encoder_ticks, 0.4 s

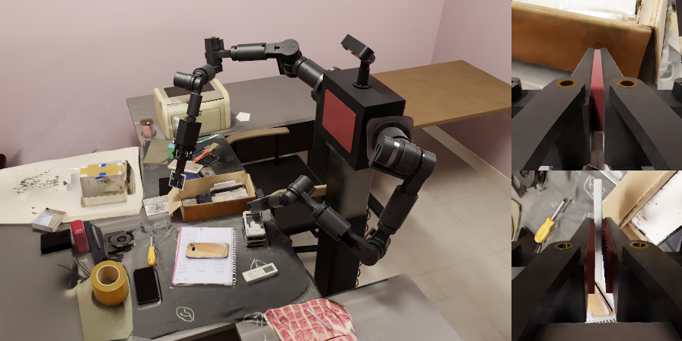R joints -22 42 44 -87 74 75 112, 615 -157 200, 37 30 -88, -73 -50 -47, 5. L joints 65 99 -64 -100 -34 64 23, 361 -40 62, 13 -77 -62, -99 -16 -1, 0. Camera 869 1408 1282, -29 -77 -56, -94 35 0
1793,2529,2554,1053,2889,2905,3319,5,2789,3171,1319,910,1658,2779,2314,0

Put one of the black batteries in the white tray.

1817,2693,2594,1299,2712,2979,3464,0,2789,3171,1319,910,1658,2779,2314,0
